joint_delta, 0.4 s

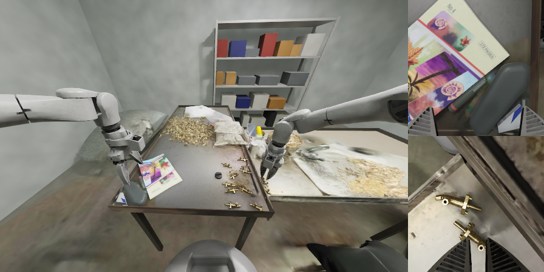R joints 63 -50 -147 -86 5 21 52, 504 -335 -16, -1 -1 -100, 67 74 -1, 19. L joints -84 79 141 -118 -10 32 -78, 434 366 121, 0 0 -100, -100 6 0, 110. Base. Camera 48 25 573, 84 0 -54, 0 -100 -1

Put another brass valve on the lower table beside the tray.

R591493519404637311594505 L500500500500500500500499 B500500500
